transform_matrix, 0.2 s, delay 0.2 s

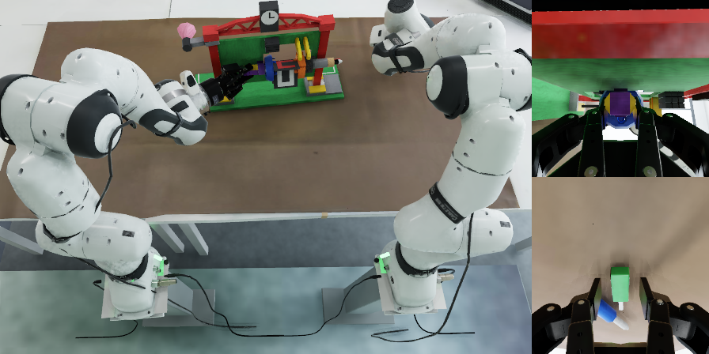R 678 -468 18, 17 -30 -94, 87 50 0, 42. L 537 62 166, 57 -82 -3, 1 -3 100, 34. Camera -249 16 1089, 42 0 -91, -2 -100 -1
right matrix: -0.465 0.868 0.172 0.678 0.815 0.496 -0.301 -0.468 -0.346 0.001 -0.938 0.018; gripper: 0.042
left matrix: 0.820 0.006 0.573 0.537 0.573 -0.031 -0.819 0.062 0.012 1.000 -0.029 0.166; gripper: 0.034

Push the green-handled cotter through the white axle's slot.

right matrix: -0.468 0.868 0.164 0.678 0.815 0.496 -0.301 -0.468 -0.342 -0.007 -0.940 0.018; gripper: 0.000
left matrix: 0.820 0.006 0.573 0.537 0.573 -0.031 -0.819 0.061 0.012 1.000 -0.029 0.164; gripper: 0.000
